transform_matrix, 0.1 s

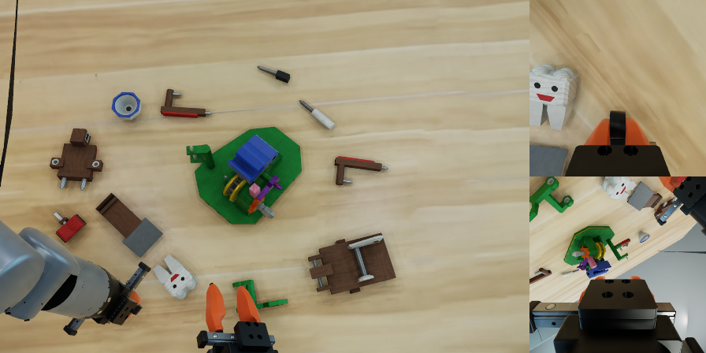R 175 45 177, 84 18 -50, 12 85 51, 31. L 177 197 46, -11 -14 -98, -78 63 0, 13. Camera 138 1 756, 30 -2 -95, -8 -100 0
right matrix: -0.521 0.121 0.845 0.175 0.488 0.854 0.179 0.045 -0.700 0.505 -0.505 0.177; gripper: 0.031
left matrix: -0.621 -0.775 -0.114 0.177 -0.762 0.632 -0.145 0.197 0.184 -0.003 -0.983 0.046; gripper: 0.013

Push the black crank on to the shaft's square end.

right matrix: -0.521 0.122 0.845 0.174 0.488 0.854 0.178 0.045 -0.700 0.505 -0.505 0.177; gripper: 0.030
left matrix: -0.610 -0.785 -0.111 0.181 -0.769 0.620 -0.155 0.198 0.191 -0.009 -0.982 0.061; gripper: 0.000
